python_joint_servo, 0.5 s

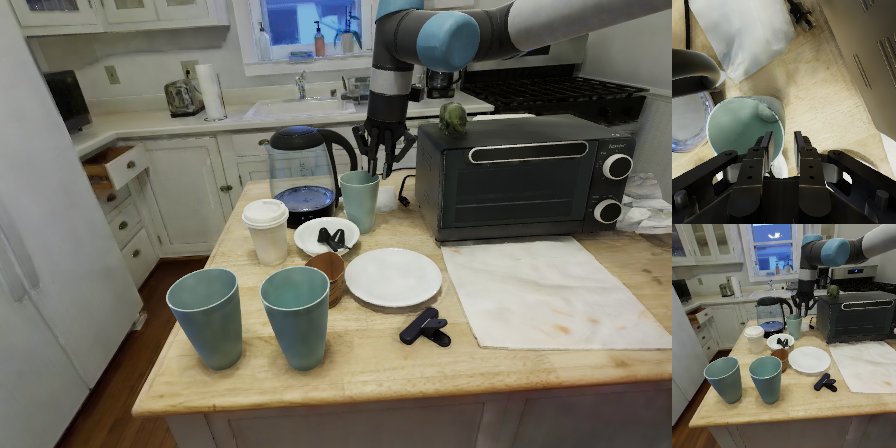R joints -193 -49 64 -110 -86 53, 796 -33 155, 12 5 -99, -91 -40 -13, 21. Camera 302 466 409, 70 -53 -48, -63 -77 -6
arm.servo_j([-3.376, -0.860, 1.110, -1.928, -1.495, 0.923])
arm.gripper.move(0.021)

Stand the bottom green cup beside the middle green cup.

arm.servo_j([-3.375, -0.839, 1.131, -1.969, -1.495, 0.924])
